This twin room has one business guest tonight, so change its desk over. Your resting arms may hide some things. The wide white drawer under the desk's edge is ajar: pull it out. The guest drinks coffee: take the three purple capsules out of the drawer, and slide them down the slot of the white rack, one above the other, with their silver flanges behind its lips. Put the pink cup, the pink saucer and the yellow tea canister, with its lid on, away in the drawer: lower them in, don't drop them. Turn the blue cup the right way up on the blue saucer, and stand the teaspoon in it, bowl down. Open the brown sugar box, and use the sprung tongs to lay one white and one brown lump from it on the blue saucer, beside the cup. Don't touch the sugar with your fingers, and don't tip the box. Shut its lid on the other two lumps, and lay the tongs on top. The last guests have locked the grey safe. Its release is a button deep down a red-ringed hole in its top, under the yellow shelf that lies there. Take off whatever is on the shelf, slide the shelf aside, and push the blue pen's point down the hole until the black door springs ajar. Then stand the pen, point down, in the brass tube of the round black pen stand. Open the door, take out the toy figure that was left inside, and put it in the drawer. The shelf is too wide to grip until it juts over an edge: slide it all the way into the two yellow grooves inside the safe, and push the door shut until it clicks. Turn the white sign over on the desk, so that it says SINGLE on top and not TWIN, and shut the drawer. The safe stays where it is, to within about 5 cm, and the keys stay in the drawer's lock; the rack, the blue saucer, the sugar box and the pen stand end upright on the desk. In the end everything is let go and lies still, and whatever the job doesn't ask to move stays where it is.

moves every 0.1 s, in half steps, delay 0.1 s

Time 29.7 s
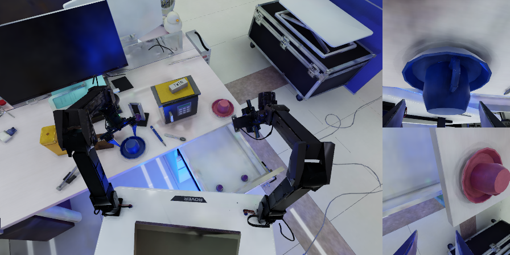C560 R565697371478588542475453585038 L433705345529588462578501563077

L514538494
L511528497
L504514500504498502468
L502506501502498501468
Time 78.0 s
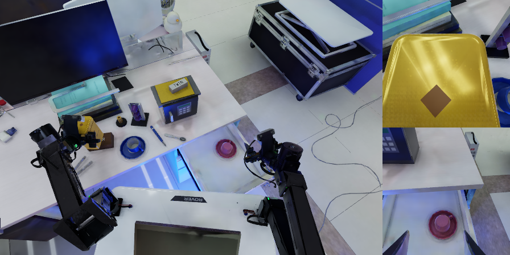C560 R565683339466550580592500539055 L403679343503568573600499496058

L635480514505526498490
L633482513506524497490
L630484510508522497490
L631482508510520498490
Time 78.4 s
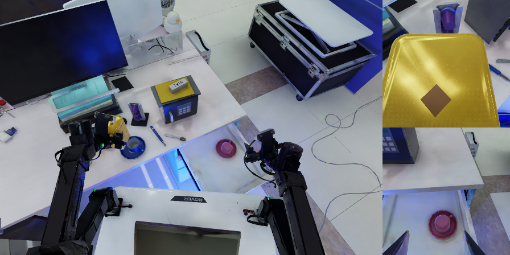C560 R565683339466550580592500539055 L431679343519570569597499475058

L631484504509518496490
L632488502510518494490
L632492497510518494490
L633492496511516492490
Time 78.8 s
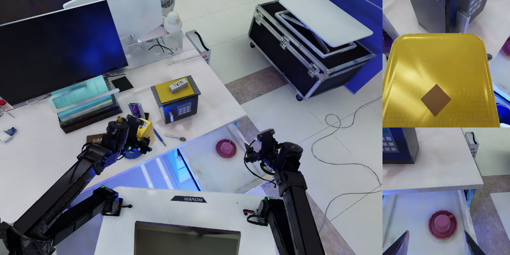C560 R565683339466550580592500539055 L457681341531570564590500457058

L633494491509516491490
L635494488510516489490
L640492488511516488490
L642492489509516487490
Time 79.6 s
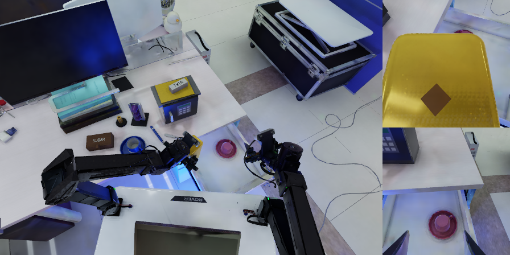C560 R565683339466550580592500539055 L505698331546572553574502433058

L574584535508498484490
L565592536508498484490
L549594531507498486490
L539594525507498486490
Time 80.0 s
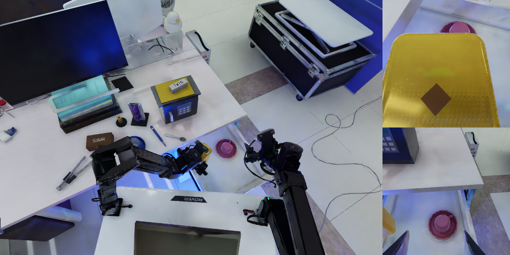C560 R565683339466550580592500539055 L515722334546571552574502432058

L533572519508498484490
L512578504501500494490
L508550506
L510534507503498495490
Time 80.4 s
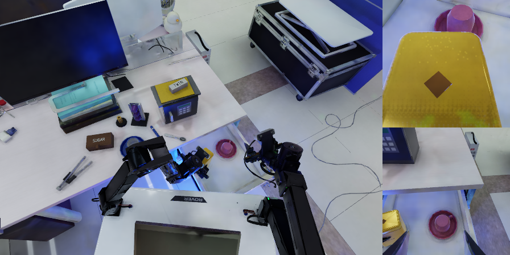C560 R565683339466550580592500539055 L519740336549568554574500433058

L510512507503498495490
L504502505
hold
hold
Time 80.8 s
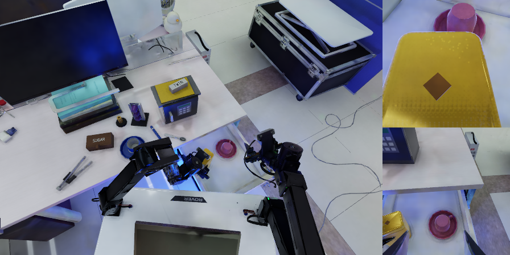C560 R565683339466550580592500539055 L520742337550566556574500433058

L501502498498500499520
L501502498498500499520
L487480482500500500514
L476454469
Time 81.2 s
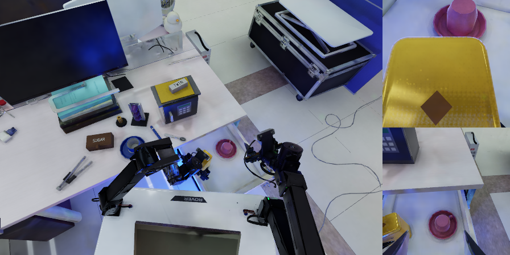C560 R565683339466550580592500539055 L518743336550568555574500433076

L463432458
L459424454
L464402470503498495500
L473380488505500494500
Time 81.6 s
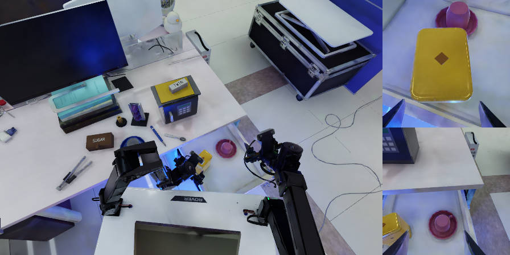C560 R565683339466550580592500539055 L511731327550567554573499432077

L483364507506502492494
L484362517507504495494
L488362519506506497493
L489360517506508497500
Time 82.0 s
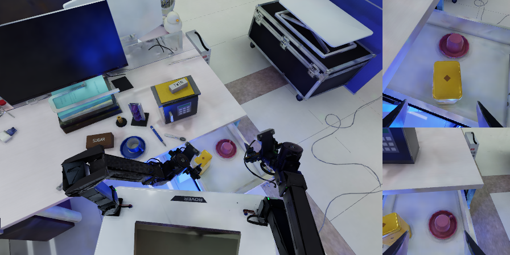C560 R565683339466550580592500539055 L508704328555562556573497431071

L487362516505510498494
L488360519505510498495
L479374541508510497492
L467386562509510496494
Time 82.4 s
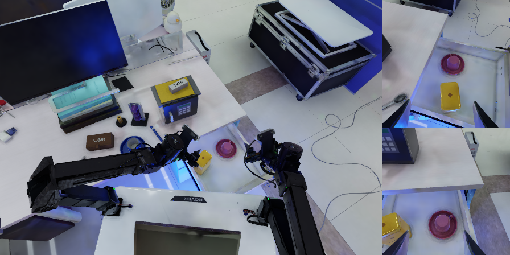C560 R565683339466550580592500539055 L506677333560558555569497428063

L456426592510510494493
L451454610511512492495
L449480622510512494493
L455482625514514491495
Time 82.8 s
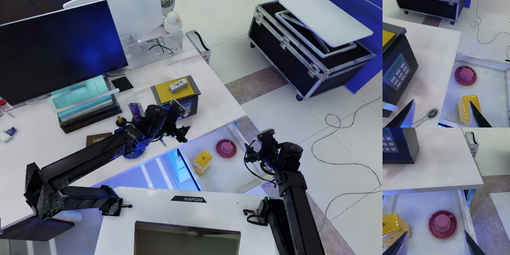C560 R565683339466550580592500539055 L496667353563555555567497426055

L456484626515516490494
L455484628516514490495
L456484622516514490494
L457484615515514492500
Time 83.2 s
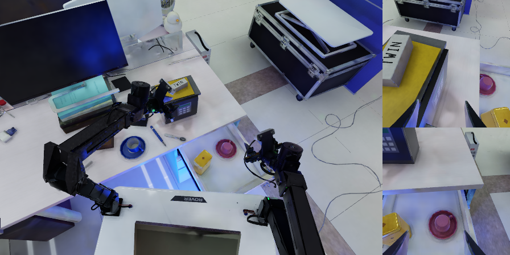C560 R565683339466550580592500539055 L486668378568550554564496423047

L470484588513512493500
L479486561510508494500
L495486527508508497500
L503486508505506498500
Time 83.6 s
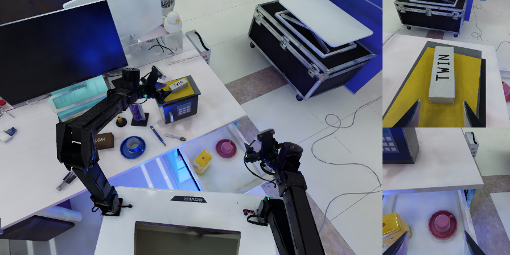C560 R565683339466550580592500539055 L478668394572545553561497421044

L506484501505504498500
L505486503505502498500
L504486502505502498500
L504486502505502498500
L504488502
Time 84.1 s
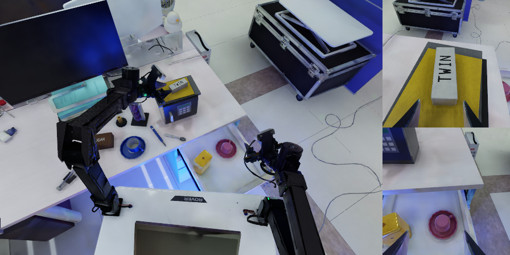C560 R565683339466550580592500539055 L478668395572545553560498420044

L503490504
L502492501
L500496500
hold
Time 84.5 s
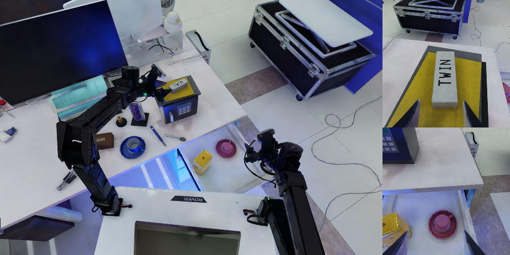C560 R565683339466550580592500539055 L479667395573543553559499419044

hold
L520510513
L542522524
L541526526
L526522523
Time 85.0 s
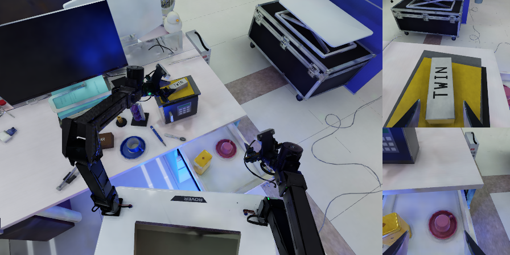C560 R565683339466550580592500539055 L484669397574543552557500418044

L511508517500494500474
L501504512500494500474
L496504507500496500486
L495504504500498500488
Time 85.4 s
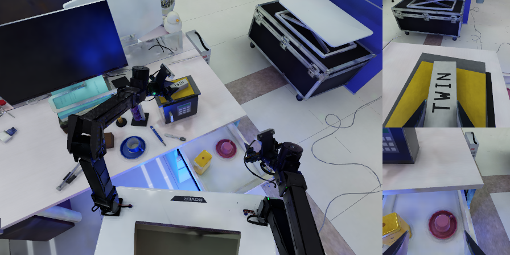C560 R565683339466550580592500539055 L487670399573543553558500419030

L496504503500498500488
L498504504500498500488
L498504504
L497502501
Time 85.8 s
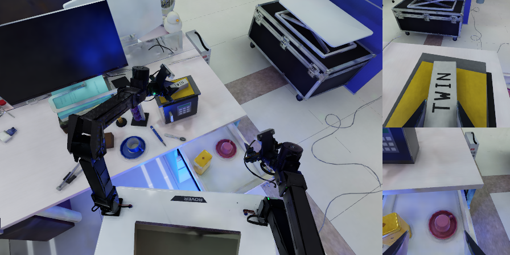C560 R565683339466550580592500539055 L487670399573542553559500419030

hold
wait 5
L497474496496498500490
L497448494493496501490
L483434459473482504490
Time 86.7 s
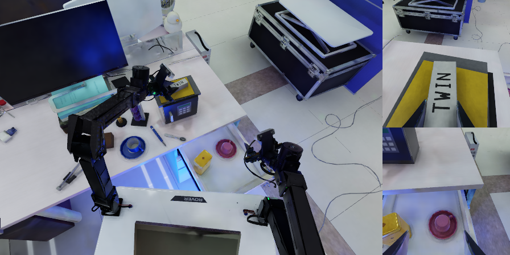C560 R565683339466550580592500539055 L486669400572545553560499420030

L469430430455468504490
L462446405439458504490
L456464400432454505490
L452486393428452507490
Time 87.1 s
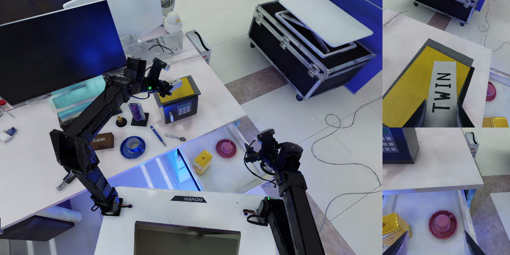C560 R565683339466550580592500539055 L480658387558562552576481438030

L451496391428450507490
L455518397428450507490
L460536404428450507490
L468568420428450507490
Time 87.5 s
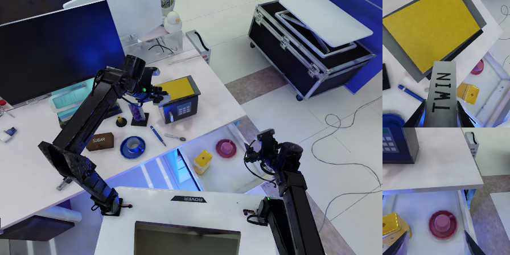C560 R565683339466550580592500539055 L471658369539585535592467478030

L475592435429450506490
L478608443428450507490
L481610445430450508490
L483606446431450507490
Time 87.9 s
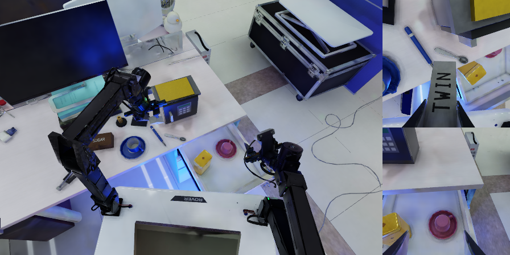C560 R565683339466550580592500539055 L465676356526596504594474522030

L485604447432450505490
L488588453440456502490
L493572458449462503490
L501552473469478499490
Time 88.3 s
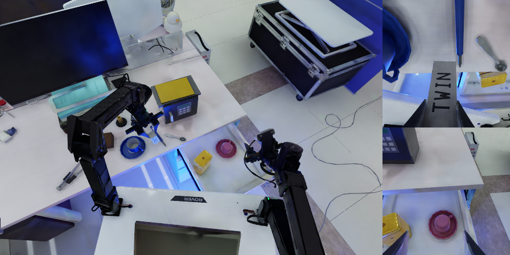C560 R565683339466550580592500539055 L461696348524593473583494555030

L503540486485490499490
L505518494495496497490
L505504494496498495490
L505496494495498497490
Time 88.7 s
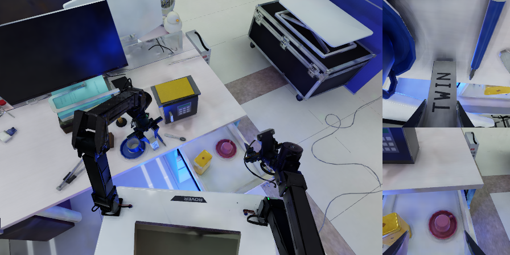C560 R565683339466550580592500539055 L461703346525591467579500561030

L506496492495498497490
L504496493495500497490
L504496493495500497490
L504496493
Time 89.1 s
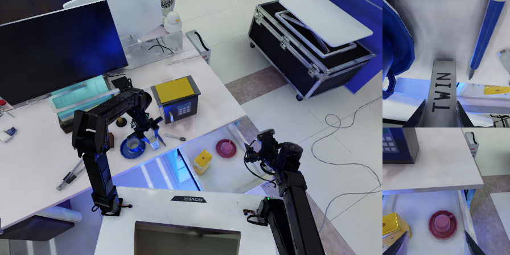C560 R565683339466550580592500539055 L461703346526591467579500561030

L503498495
hold
hold
hold
